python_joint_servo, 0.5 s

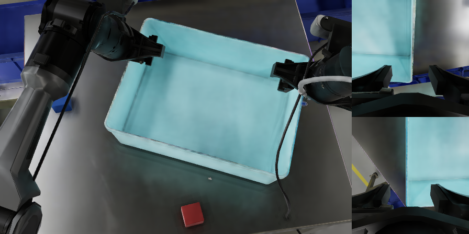R joints 15 86 -75 -5 67 40, 333 -228 145, 29 -1 -96, 38 92 11, 65. L joints -26 120 -118 -2 67 -3, 467 61 132, 35 -23 -91, 41 91 -7, 64. Camera 66 29 763, 38 -5 -92, -14 -99 0
right.servo_j([0.270, 1.505, -1.316, -0.090, 1.172, 0.701])
right.gripper.move(0.065)
left.servo_j([-0.459, 2.096, -2.056, -0.040, 1.174, -0.045])
left.gripper.move(0.064)

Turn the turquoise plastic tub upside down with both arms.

right.servo_j([0.250, 1.538, -1.327, -0.067, 1.167, 0.698])
right.gripper.move(0.066)
left.servo_j([-0.461, 2.089, -2.055, -0.039, 1.166, -0.047])
left.gripper.move(0.065)
